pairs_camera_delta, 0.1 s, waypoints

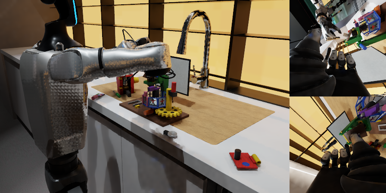R 14 -124 869, 53 54 65, 4 75 -66, 23, tips -6 -77 141, -4 -115 142, 3 -82 91, 19 -84 92, 32 -91 85. L -79 -173 954, 9 24 -97, 93 -36 0, 52, tips -7 70 140, -6 136 142, 6 89 85, 19 95 84, 32 100 78. Camera 378, 0 -94 -33

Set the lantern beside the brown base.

R: position x=-1 y=-3 z=-1 rotation rx=+0.0 ry=-0.7 rz=-0.2 grip=+4 thumb thumb_x=+0 thumb_y=+0 thumb_z=+0 index index_x=+0 index_y=+0 index_z=+0 | L: position x=+0 y=+0 z=+0 rotation rx=+0.1 ry=-0.1 rz=+0.0 grip=+3 thumb thumb_x=+0 thumb_y=+1 thumb_z=+0 index index_x=+0 index_y=-1 index_z=+0 middle middle_x=+0 middle_y=+0 middle_z=+0 ring ring_x=+0 ring_y=+0 ring_z=+0
